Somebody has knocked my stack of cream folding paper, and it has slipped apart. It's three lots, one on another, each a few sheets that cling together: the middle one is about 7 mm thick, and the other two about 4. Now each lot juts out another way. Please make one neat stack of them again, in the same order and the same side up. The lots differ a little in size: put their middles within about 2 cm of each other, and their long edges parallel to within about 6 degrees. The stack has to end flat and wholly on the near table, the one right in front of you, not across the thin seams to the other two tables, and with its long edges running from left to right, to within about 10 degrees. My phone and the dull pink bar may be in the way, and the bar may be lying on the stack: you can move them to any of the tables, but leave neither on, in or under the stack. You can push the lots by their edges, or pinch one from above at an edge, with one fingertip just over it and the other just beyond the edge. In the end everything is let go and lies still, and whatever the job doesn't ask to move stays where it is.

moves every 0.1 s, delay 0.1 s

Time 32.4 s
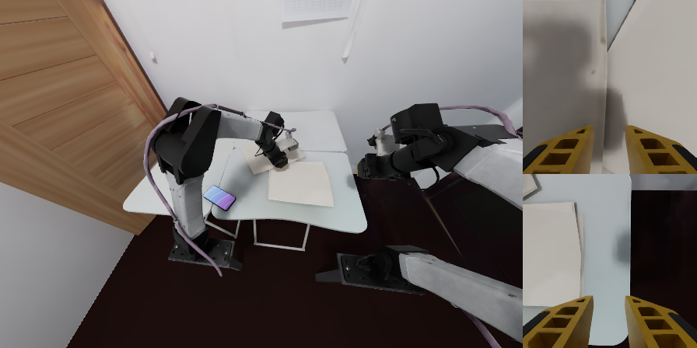C553 R577601326505589545600500490026 L514629361544588518543497410025

L494514502501498502500
L494513503501498502500
L495513503501498502500
L495510503501498502500
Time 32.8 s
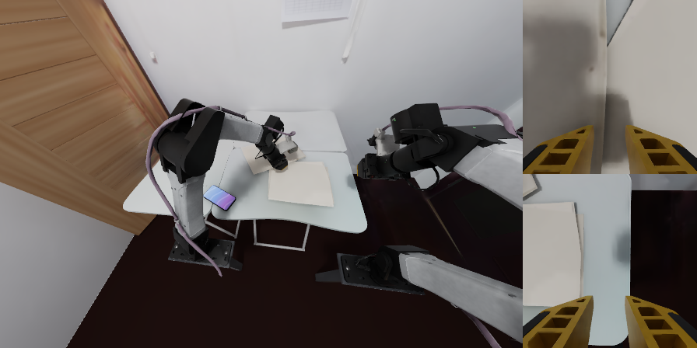C553 R577601326505589545600500490026 L514632361544588518543497410025

L495507503501498503500
L495505503501498502500
L495504503501498502500
L495503503501498502500
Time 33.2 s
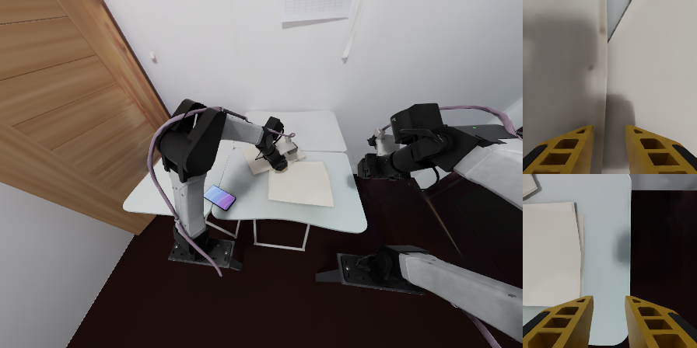C553 R577601326505589545600500490026 L514634361543588518543497410025

L495503503501498502500
L495503503501498502500
L496503502
L497502502
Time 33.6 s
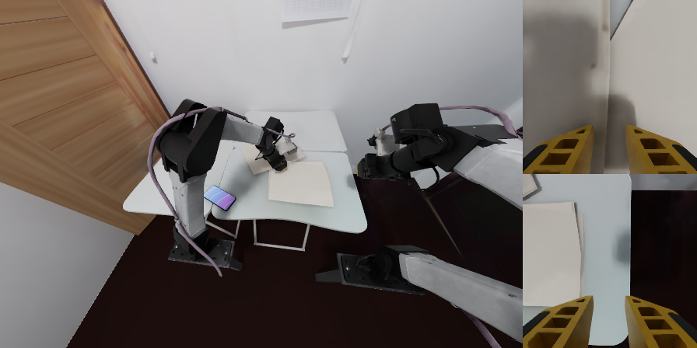C553 R577601326505589545600500490026 L513634362542589519543498410025

L498501501
hold
hold
hold
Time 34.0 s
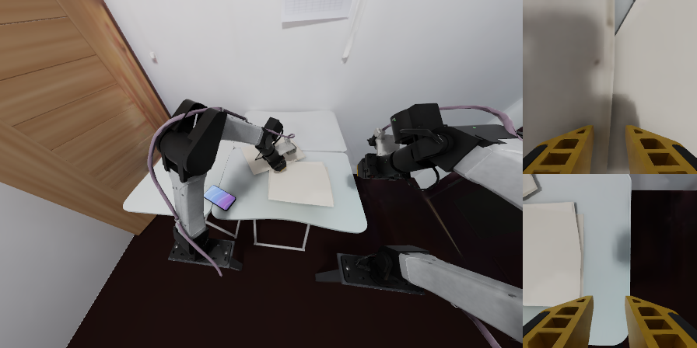C553 R577601326505589545600500490026 L512635362541589519544499410025

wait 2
L501499500500500500475
L501499500500500500475
L501499500500500500491
L501499500500500500492
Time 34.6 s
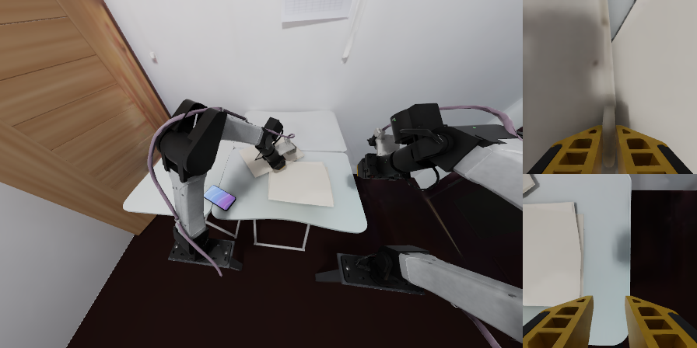C553 R577601326505589545600500490026 L512635362541589519545499411009

L501499500500500500492
L502494501501500499492
L502489502502500498492
L502489502
L502489502
L502490502
L502490502
L502490502
L502490502
L502490502
L502492501
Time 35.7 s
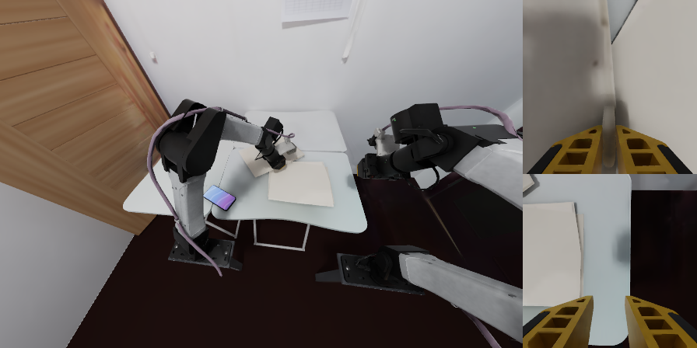C553 R577601326505589545600500490026 L512634362541589520545499411009

L501495501
L501498500
hold
hold
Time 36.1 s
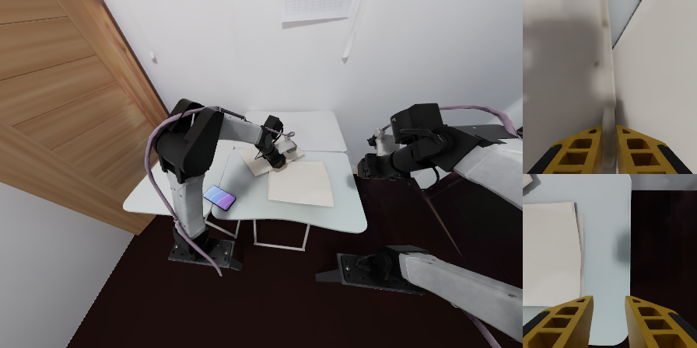C553 R577601326505589545600500490026 L513632362542588521545500411009

L501497499
L501495498
L502488496
L503483494
L506477489500502500492
L510473484501504499492
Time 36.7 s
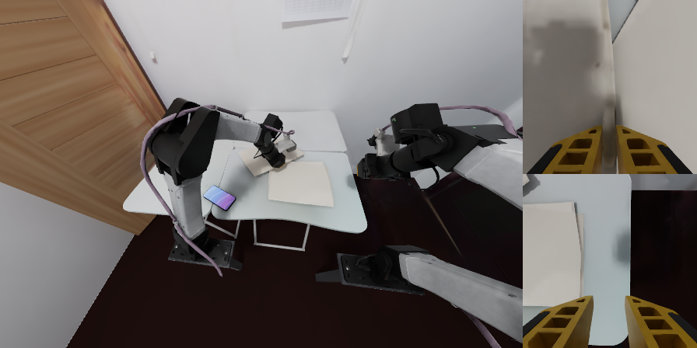C553 R577601326505589545600500490026 L512630361541589520545499411009

L518478474502509499492
L524486465502514498492
L519496469501512500492
L514506463499513501492
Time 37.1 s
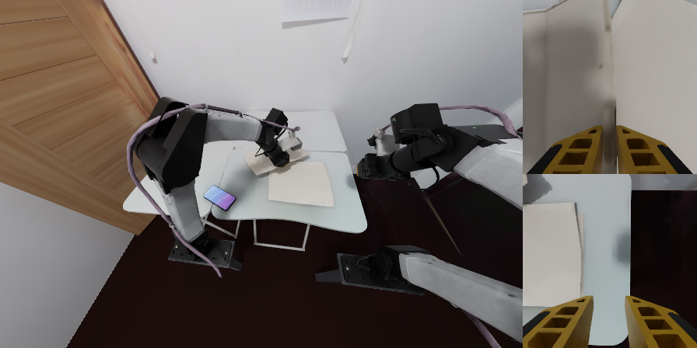C553 R577601326505589545600500490026 L516622354545587519539500408009

L514508459499515502492
L513506465499514501492
L516503463500515500492
L515504460500516501492
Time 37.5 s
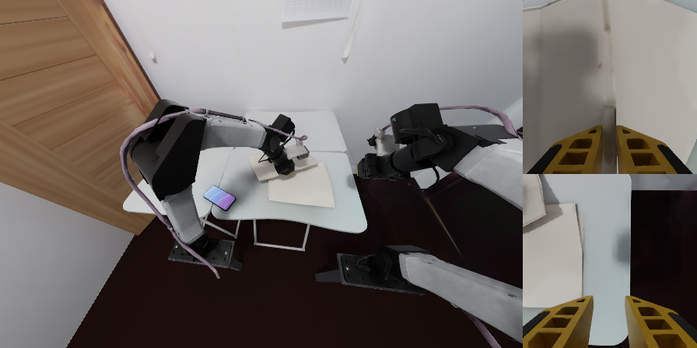C553 R577601326505589545600500490026 L520622345546588514530500405009

L513505464500514501492
L515504463500516501492
L514505460500516501492
L512505465499514501492
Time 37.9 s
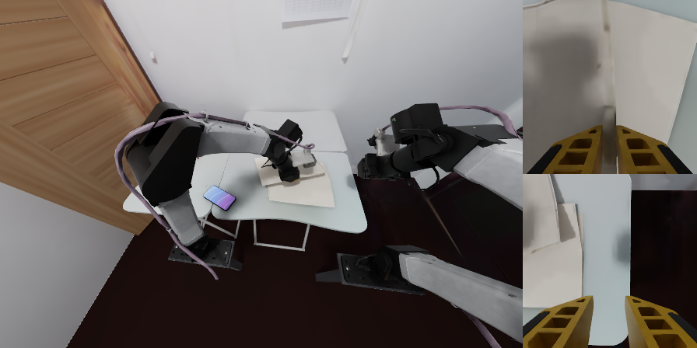C553 R577601326505589545600500490026 L525622335547588508517500401009

L512505462499515501492
L511506464499514501492
L510506463499514501492
L506512470499512501492
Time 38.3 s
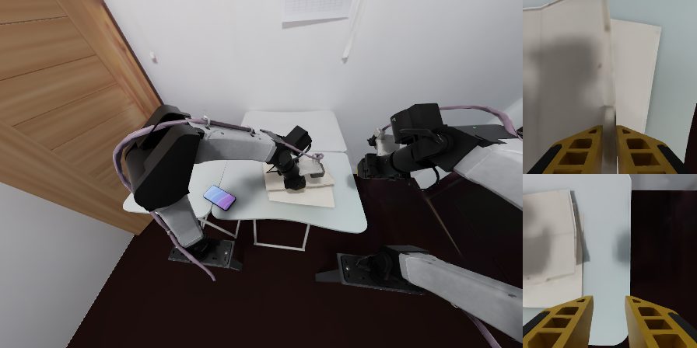C553 R577601326505589545600500490026 L529622326548588503506500400009

L503517478499509501492
L501520483500507501492
L501517485499506502492
L499517487499505502492
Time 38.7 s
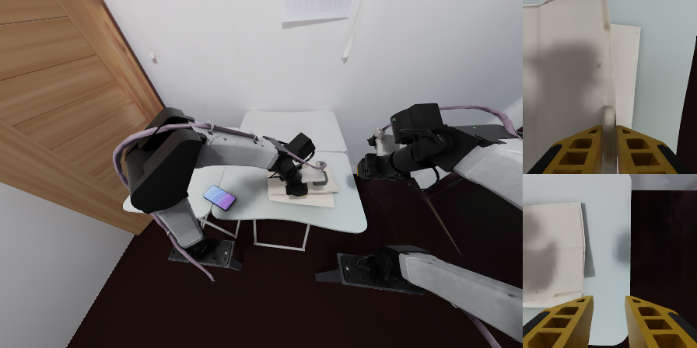C553 R577601326505589545600500490026 L531624321549587500499501400009

L499518489499504502492
L498520489499504503492
L498521489498504503492
L499522489498504503492
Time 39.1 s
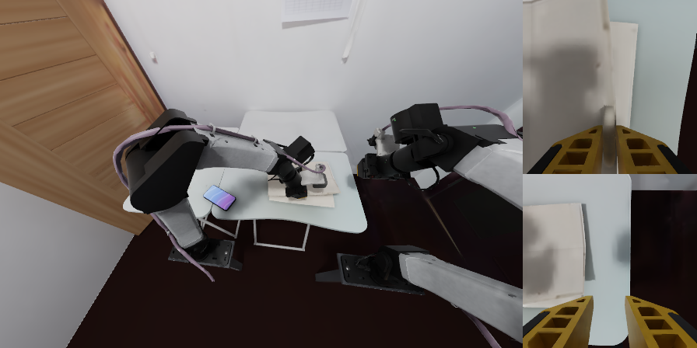C553 R577601326505589545600500490026 L531626320549587500498501400009

L498524489498504503492
L497522489498504504492
L497521489497504505492
L498520489497504505492
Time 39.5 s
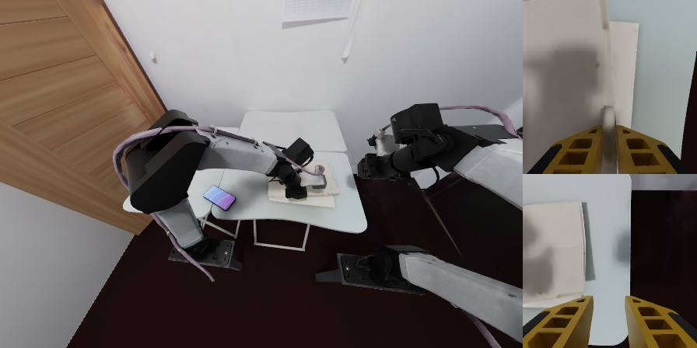C553 R577601326505589545600500490026 L531627320551586501498502400009

L498520489497504505492
L498519489497504504492
L498519490498504504492
L498515492498503504492
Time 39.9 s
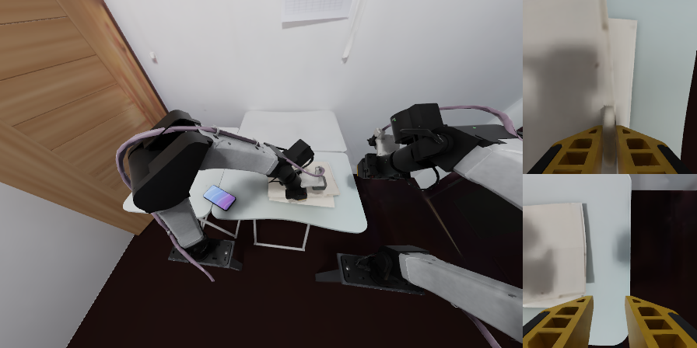C553 R577601326505589545600500490026 L531629319549587499497501400009

L498509495499502502492
L499504498
L499501499
L500500500
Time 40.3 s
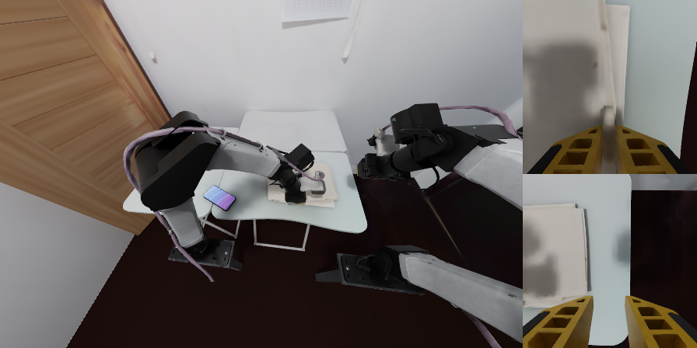C553 R577601326505589545600500490026 L530632317547588497495500400009

L501500500
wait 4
L500500499500502500492
L499500499500503500492
L500500499500503500518
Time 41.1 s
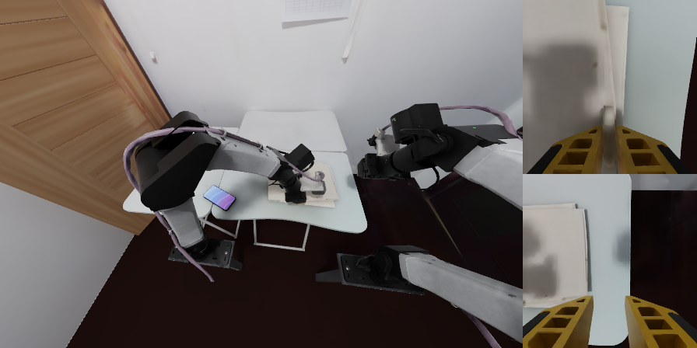C553 R577601326505589545600500490026 L530632317548588497494500400009

L499500499500502500518
L499500500500501501513
hold
hold
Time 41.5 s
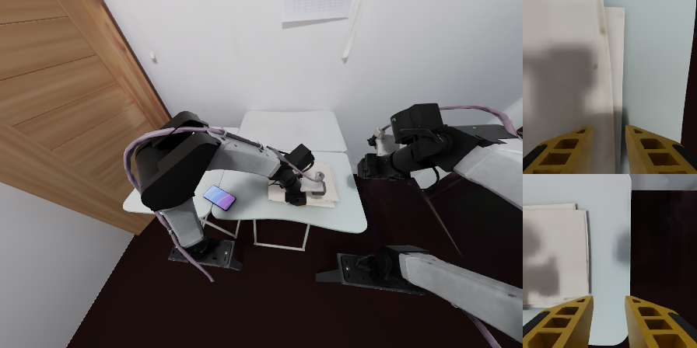C553 R577601326505589545600500490026 L530632316548588496492500400025

hold
hold
L501499502
L502496502501500499500
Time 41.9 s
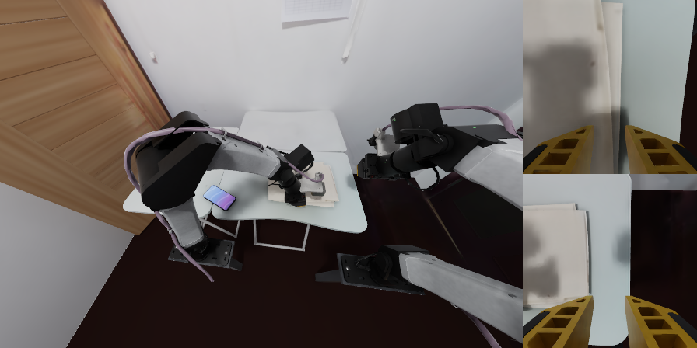C553 R577601326505589545600500490026 L530632316547588495491499400025

L503492503501500498500
L504483504503500496500
L506474504504500493500
L506460505506499490500
L505447506507499487500
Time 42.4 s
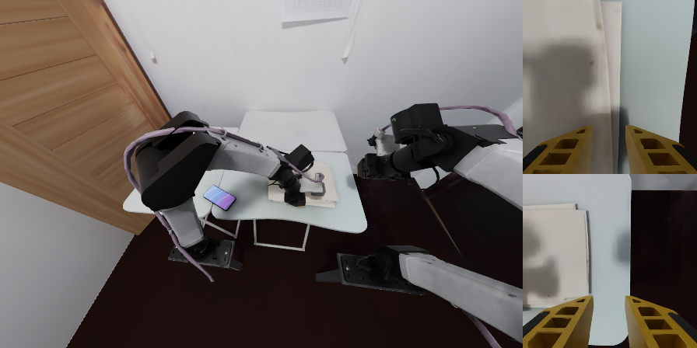C553 R577601326505589545600500490026 L530631316547588496491500400025

L490437502506499489500
L475436498504500493500
L466435497504500494500
L464435499504499493500
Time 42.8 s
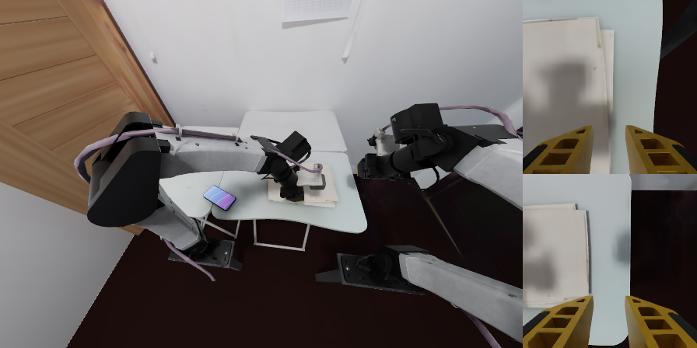C553 R577601326505589545600500490026 L525615314552586498491503400025

L479452502504500493500
L494467505505500493500
L502481506504500495500
L501486505502499496500
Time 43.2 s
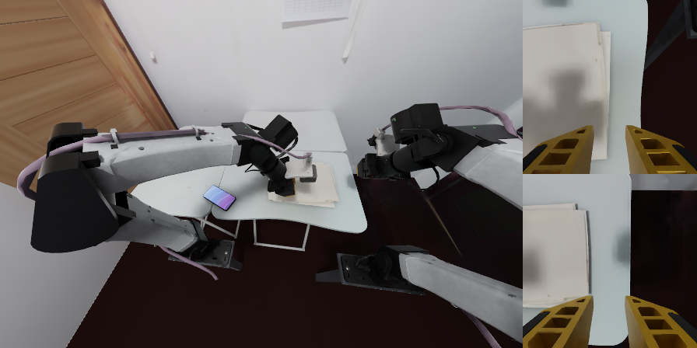C553 R577601326505589545600500490026 L518604313554584499490505401025

L501486505502499496500
L501486505502499496500
L501487505502499496500
L501490503502499497500
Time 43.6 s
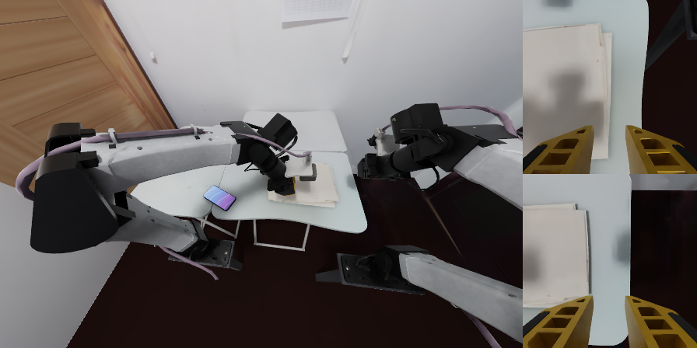C553 R577601326505589545600500490026 L518603313555584500491506401025

L500494502
L500498501
hold
hold
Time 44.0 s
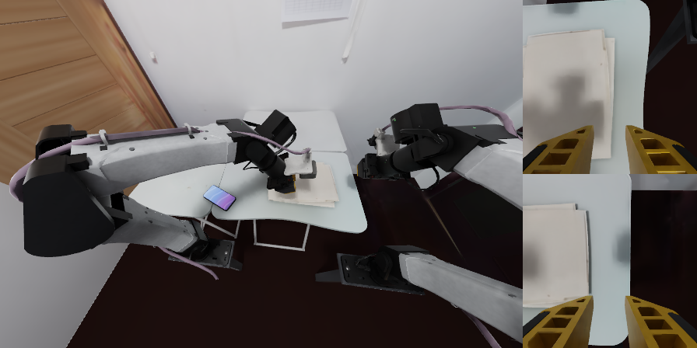C553 R577601326505589545600500490026 L518601314556583501491507401025

hold
hold
hold
hold
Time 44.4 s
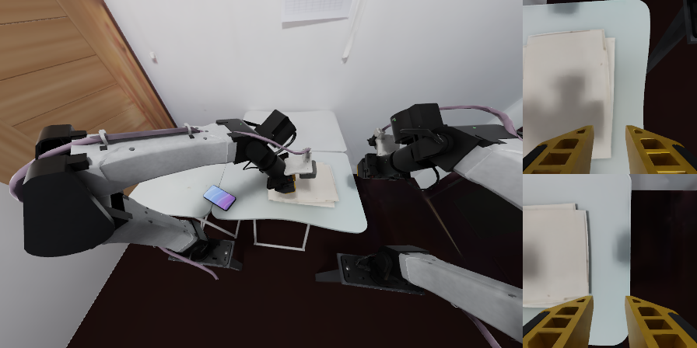C553 R577601326505589545600500490026 L518601314556583501491507401025

hold
hold
hold
hold
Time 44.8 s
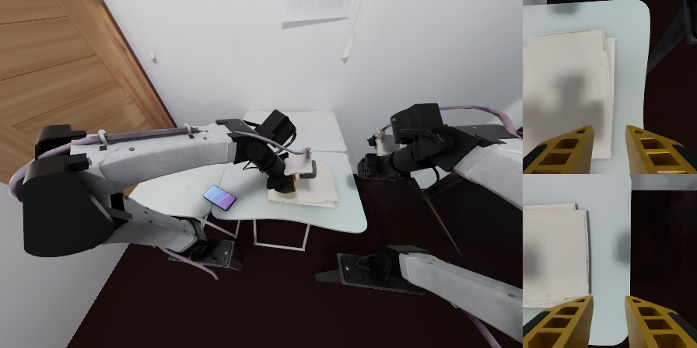C553 R577601326505589545600500490026 L518601314557582501491507401025

hold
hold
hold
hold
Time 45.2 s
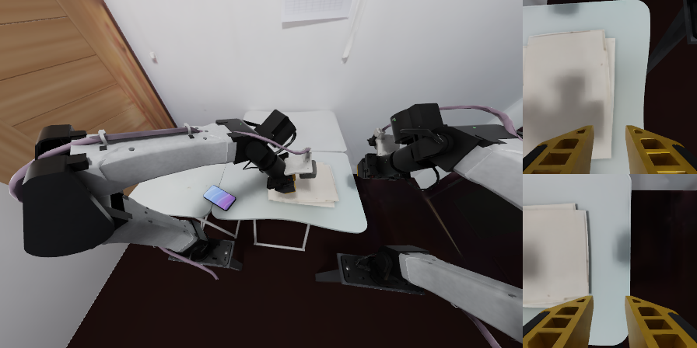C553 R577601326505589545600500490026 L518601314557582501491507401025

done
